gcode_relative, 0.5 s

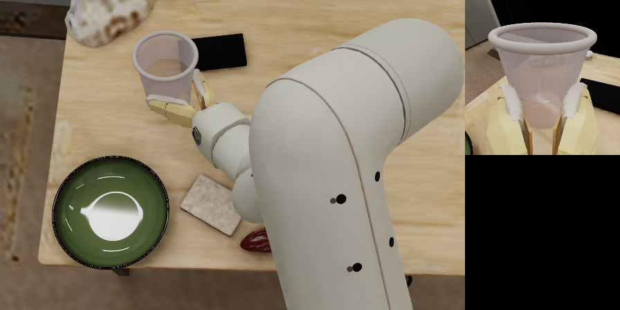R 606 142 113, 68 64 -35, 63 -76 -16, 77. Camera 157 23 1089, 33 2 -94, 5 -100 0

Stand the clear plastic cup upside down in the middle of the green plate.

G91 G1 X-25.0 Y49.1 Z19.9 A5.3 B35.6 C-1.4 S36.2
